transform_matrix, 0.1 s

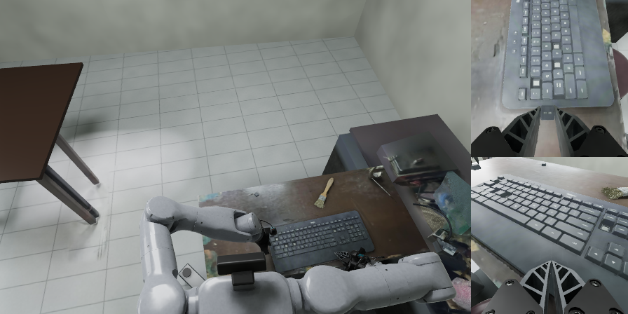R 214 -424 22, 61 50 -61, 63 -78 0, 0. L 279 -130 65, 4 -42 -91, -99 -11 0, 15. Camera -94 11 1266, 57 -3 -82, -8 -100 -3
right matrix: 0.478 0.629 0.613 0.214 0.386 -0.777 0.497 -0.424 0.789 -0.002 -0.614 0.022; gripper: 0.000
left matrix: 0.099 -0.994 0.044 0.279 -0.901 -0.109 -0.420 -0.130 0.422 0.002 -0.906 0.065; gripper: 0.015

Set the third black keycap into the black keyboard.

left matrix: 0.106 -0.993 0.048 0.299 -0.900 -0.117 -0.420 -0.167 0.423 0.001 -0.906 0.053; gripper: 0.000
